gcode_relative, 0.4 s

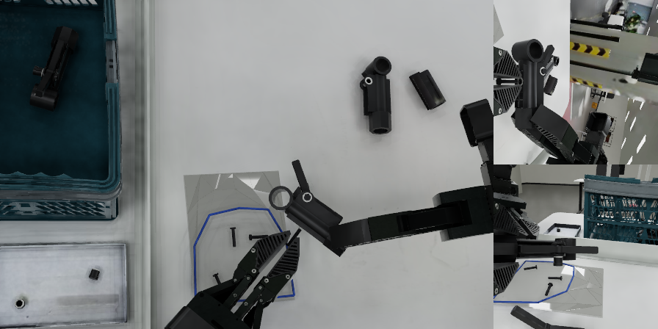R 411 -113 113, -8 90 -42, 10 -41 -91, 30. L 404 -48 97, 70 -70 -12, -66 -71 25, 7. Camera 295 193 846, 26 -25 -93, -6 -97 24

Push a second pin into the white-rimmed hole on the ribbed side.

T1 G91 G1 X0.0 Y0.0 Z0.0 A0.0 B0.0 C0.0 S0.0
T2 G91 G1 X3.0 Y-3.6 Z1.6 A0.0 B0.0 C0.0 S0.0
